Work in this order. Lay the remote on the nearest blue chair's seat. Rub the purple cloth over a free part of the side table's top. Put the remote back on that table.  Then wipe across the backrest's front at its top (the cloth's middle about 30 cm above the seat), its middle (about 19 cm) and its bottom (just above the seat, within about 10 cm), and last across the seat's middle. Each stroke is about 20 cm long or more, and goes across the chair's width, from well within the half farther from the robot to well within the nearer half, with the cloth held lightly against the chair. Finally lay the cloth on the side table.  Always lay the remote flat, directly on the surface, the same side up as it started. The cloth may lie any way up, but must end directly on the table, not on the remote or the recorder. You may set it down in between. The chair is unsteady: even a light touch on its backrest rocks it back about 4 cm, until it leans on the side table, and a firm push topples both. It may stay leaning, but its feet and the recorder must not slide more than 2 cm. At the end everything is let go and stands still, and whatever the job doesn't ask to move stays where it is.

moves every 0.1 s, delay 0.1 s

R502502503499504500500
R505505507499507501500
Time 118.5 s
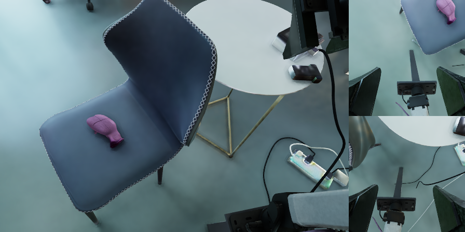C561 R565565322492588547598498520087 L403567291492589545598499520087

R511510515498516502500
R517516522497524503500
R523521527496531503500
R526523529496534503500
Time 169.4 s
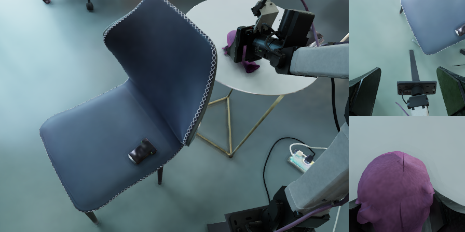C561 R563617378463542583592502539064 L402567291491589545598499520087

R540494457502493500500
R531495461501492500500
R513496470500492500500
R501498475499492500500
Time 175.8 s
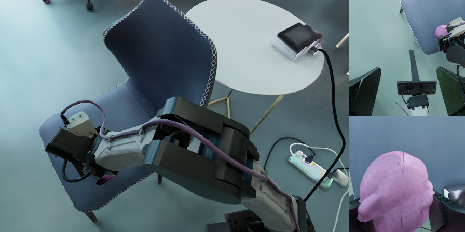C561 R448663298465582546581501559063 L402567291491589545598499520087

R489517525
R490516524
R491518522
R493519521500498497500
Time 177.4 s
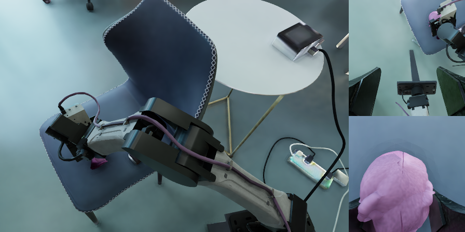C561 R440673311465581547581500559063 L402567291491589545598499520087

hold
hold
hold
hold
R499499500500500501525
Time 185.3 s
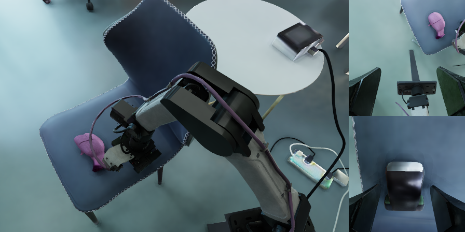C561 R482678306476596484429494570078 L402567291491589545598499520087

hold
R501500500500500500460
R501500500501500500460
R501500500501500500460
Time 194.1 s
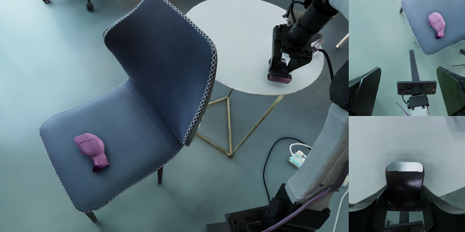C561 R586615356504598519599499485048 L402567291491589545598499520087

R505507506504503499490
R505502505504503499490
R505499505504503499490
R504499503503503499490
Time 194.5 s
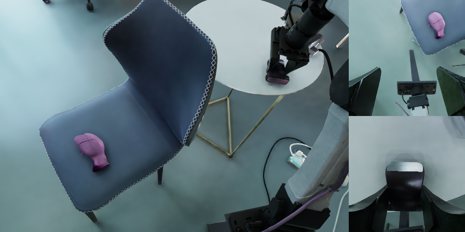C561 R586617357504598520599499485048 L402567291491589545598499520087

R504498501502503499490
R504498501502503499490
R504498501502503499490
R503497501502503499490
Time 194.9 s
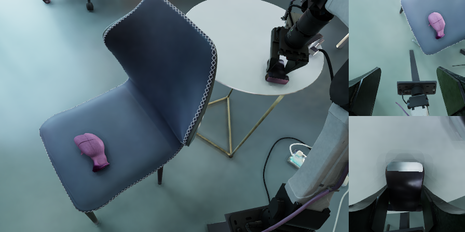C561 R586618357504598520599499484048 L402567291491589545598499520087

R503497501
R502498501
R501498500
R500498500
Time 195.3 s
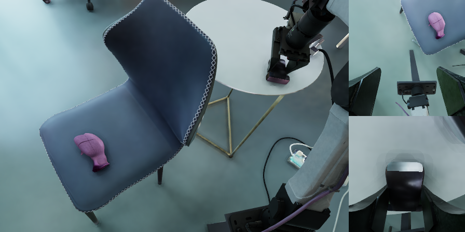C561 R587618358505598521598499481048 L402567291491589545598499520087

R500498500
R499498500
hold
R499498500
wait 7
R499502500
R500504500
R500503500
R499504500
R499503500500499500532
R500503500500499500532
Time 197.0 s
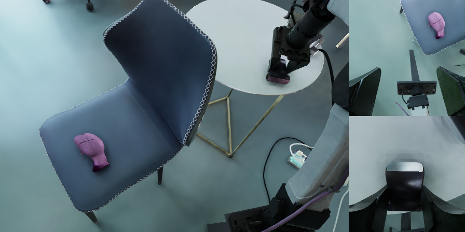C561 R587617357505597522598499481049 L402567291491589545598499520087

R500503500500499500529
R500504500
R500505500
R500504500
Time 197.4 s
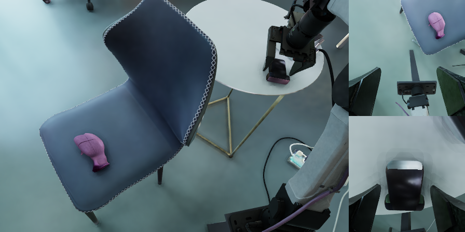C561 R587617357506597522598499481078 L402567291491589545598499520087

R500502501
R500492502
R500482504500500500500
R500461504502500500500
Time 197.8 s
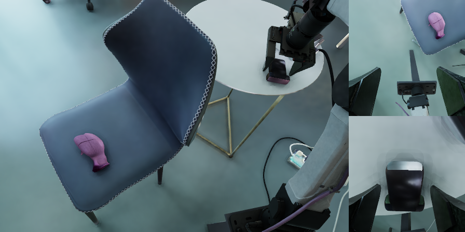C561 R587616359506597524598499481078 L402567291491589545598499520087

R500447502
R488442490500497500500
R477444479500495501500
R461454463499492502500
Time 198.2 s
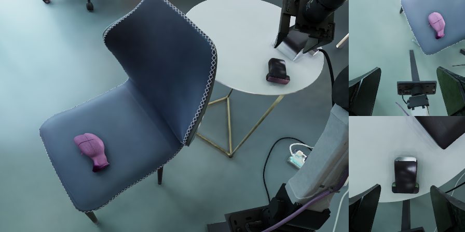C561 R587596362507594534598499482078 L402567291491589545598499520087

R448447457504488502500
R440443453509486502500
R437448451510485502500
R434467452506486501500
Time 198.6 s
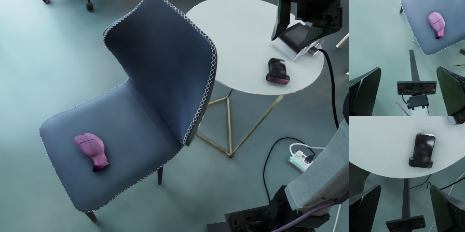C561 R571578348502590544600499496078 L402567291491589545598499520087

R430482455502487501500
R427497458498490499500
R428502460496494496500
R431507461496497492505
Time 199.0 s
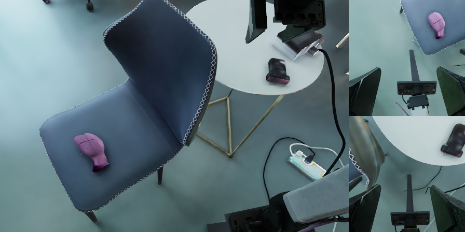C561 R545572334493588547599499516078 L402567291491589545598499520087

R433509462497499490505
R436515467498501489500
R436521475499501489500
R434531486499501491500
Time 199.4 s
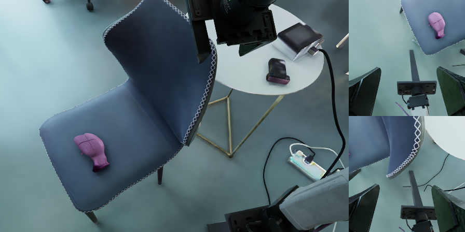C561 R520574320495589546596492527082 L402567291491589545598499520087

R432536493499501493500
R432541497500500496500
R429543501501499499500
R429548502500498501500
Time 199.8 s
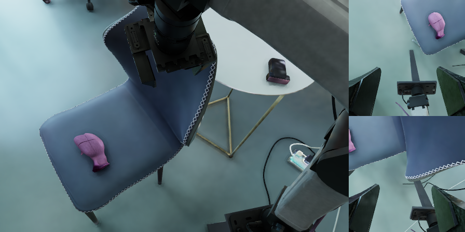C561 R499587315498591542593486534082 L402567291491589545598499520087

R427552503499497503500
R429557504498496505500
R430561502497495506500
R431565499495495507500
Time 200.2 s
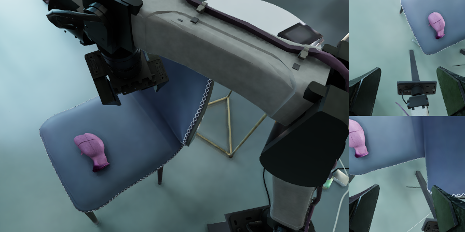C561 R480604315496592540591487539083 L402567291491589545598499520087

R431569495494494508500
R434573491493493508500
R437575487492493508500
R441576484492493508500
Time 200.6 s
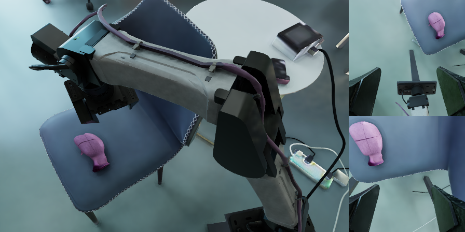C561 R463625313490593534588492546083 L402567291491589545598499520087

R444576482492493508500
R453568481492493507505
R458560481493494507505
R468545484494495506500
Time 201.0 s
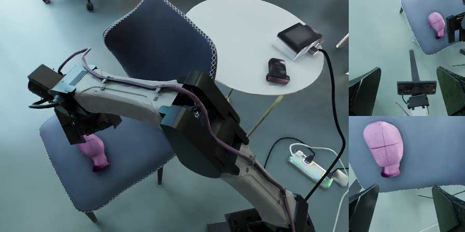C561 R451646308485595527585498552086 L402567291491589545598499520087

R474535487495497505500
R481524491496498504500
R486518493497499503500
R491515493497499502500
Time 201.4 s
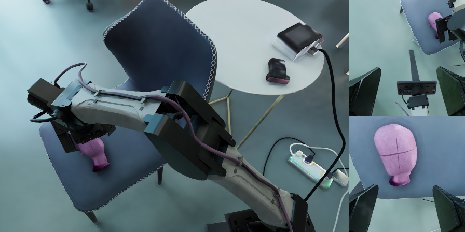C561 R447651306481595526584502554086 L402567291491589545598499520087

R493515493497499501500
R494515492496499500500
R496516492496499499500
R497514493497499499500
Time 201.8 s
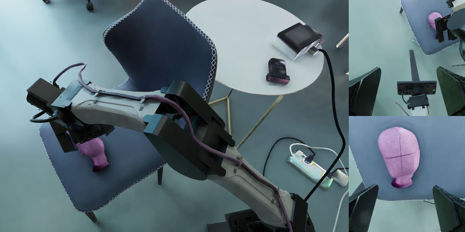C561 R445652306479595525584504555086 L402567291491589545598499520087

R499510494
R499504497
hold
hold
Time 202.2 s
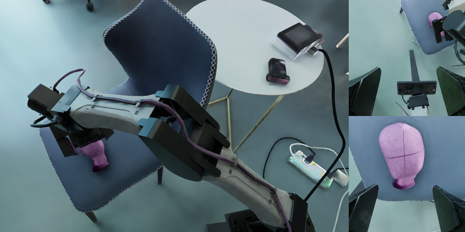C561 R445655304480595523583504555086 L402567291491589545598499520087

hold
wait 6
R499503500500496500500
R498506500501492500500
R493517502501490499500
